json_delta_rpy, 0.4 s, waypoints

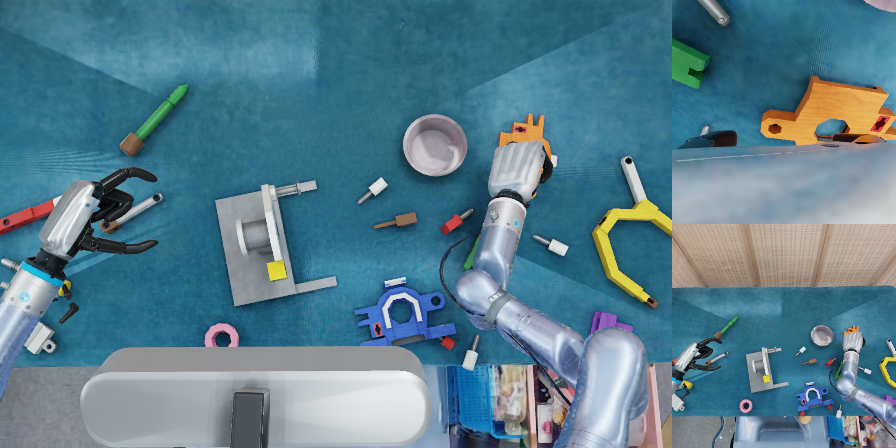R 496 -349 54, 0 -27 -96, 100 3 0, 81, tips -22 77 135, -34 141 146, -35 76 91, -47 74 74, -61 70 60. L 395 223 270, 4 -98 -17, 96 0 27, 78, tips 14 80 136, 30 141 150, 31 83 91, 43 84 73, 56 79 58. Camera 235 -33 1152, 16 0 -99, 1 -100 0

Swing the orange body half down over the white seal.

{"right": {"position": {"x": 5.8, "y": -6.0, "z": -8.4}, "rotation": {"roll": -2.3, "pitch": -0.2, "yaw": -9.7}, "grip": 0.84, "thumb": {"thumb_x": 0.1, "thumb_y": 0.3, "thumb_z": -0.2}, "index": {"index_x": 0.0, "index_y": -0.3, "index_z": 0.0}}, "left": {"grip": 0.82, "index": {"index_x": 0.0, "index_y": -0.3, "index_z": 0.0}}}
